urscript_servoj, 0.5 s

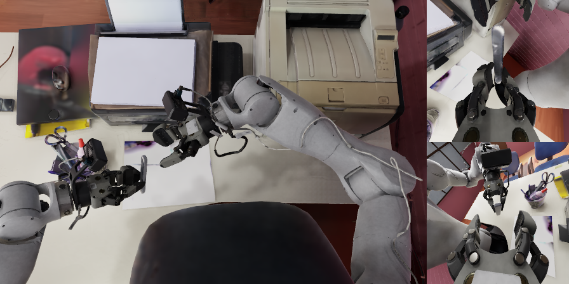R joints -17 -64 17 -87 24 -38 51, 325 122 347, -41 89 -17, 81 27 -52, 77. L joints 117 -41 -117 -131 -7 -34 -61, 266 182 293, 24 -87 -43, -77 -44 46, 15. Camera 188 5 1017, 23 -1 -97, -4 -100 0
servoj([-0.3022, -1.1210, 0.2978, -1.5129, 0.4133, -0.6699, 0.8872]) # right
rq_move(92) # right
servoj([2.0352, -0.7240, -2.0352, -2.2836, -0.1223, -0.5959, -1.0656]) # left
rq_move(223) # left

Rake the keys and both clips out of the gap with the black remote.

servoj([-0.3125, -1.1512, 0.2903, -1.5172, 0.3805, -0.6510, 0.8608]) # right
rq_move(183) # right
rq_move(255) # left
